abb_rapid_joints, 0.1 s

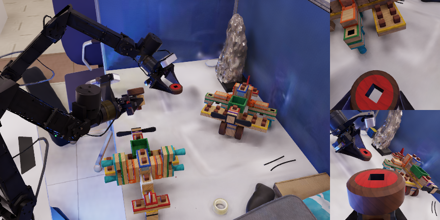R joints 32 87 33 46 11 -31, 383 -94 170, 91 37 -19, 41 -74 53, 31. L joints -13 137 107 -5 36 26, 571 38 83, 45 -76 -47, -86 -52 1, 51. Camera 161 -819 740, 31 71 -63, 92 -40 0
T_ROB_R: MoveAbsJ [31.6,86.9,32.6,45.7,11.5,-31.2], vmax, fine, tool0;
T_ROB_R: g_MoveTo 31.3;
T_ROB_L: MoveAbsJ [-12.8,137.2,106.8,-4.6,35.5,25.7], vmax, fine, tool0;
T_ROB_L: g_MoveTo 51.2;

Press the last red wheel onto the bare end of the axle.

T_ROB_R: MoveAbsJ [29.3,87.1,33.6,45.0,2.8,-31.2], vmax, fine, tool0;
T_ROB_R: g_MoveTo 0.0;
T_ROB_L: MoveAbsJ [-13.5,132.7,102.8,-2.0,39.5,26.8], vmax, fine, tool0;
T_ROB_L: g_MoveTo 10.5;
